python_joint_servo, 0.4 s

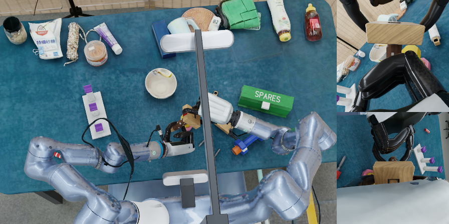R joints 44 -92 -1 -63 -115 85 5, 335 -50 151, -1 68 -73, 29 70 65, 61, tips -9 85 128, -23 134 146, -25 79 89, -39 79 74, -58 82 68. L joints -45 -87 -24 -111 9 13 -137, 327 -5 108, 94 -8 -34, -29 -73 -62, 23, tips 3 97 119, 24 116 143, 24 77 86, 39 75 74, 56 75 66. Camera -133 70 1474, 35 -3 -94, -8 -100 0
right.servo_j([0.771, -1.609, -0.015, -1.101, -2.009, 1.490, 0.088])
right.gripper.move(0.061)
right.move_thumb(-0.009, 0.085, 0.128)
right.move_index(-0.023, 0.134, 0.146)
right.move_middle(-0.025, 0.079, 0.089)
right.move_ring(-0.039, 0.079, 0.074)
right.move_little(-0.058, 0.082, 0.068)
left.servo_j([-0.787, -1.526, -0.419, -1.943, 0.161, 0.218, -2.384])
left.gripper.move(0.023)
left.move_thumb(0.003, 0.097, 0.119)
left.move_index(0.024, 0.116, 0.143)
left.move_middle(0.024, 0.077, 0.086)
left.move_ring(0.039, 0.075, 0.074)
left.move_little(0.056, 0.075, 0.066)

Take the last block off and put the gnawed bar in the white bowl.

right.servo_j([0.768, -1.575, -0.015, -1.124, -2.013, 1.496, 0.097])
right.gripper.move(0.015)
left.servo_j([-0.788, -1.526, -0.419, -1.943, 0.162, 0.218, -2.384])
left.gripper.move(0.000)
left.move_thumb(0.003, 0.096, 0.120)
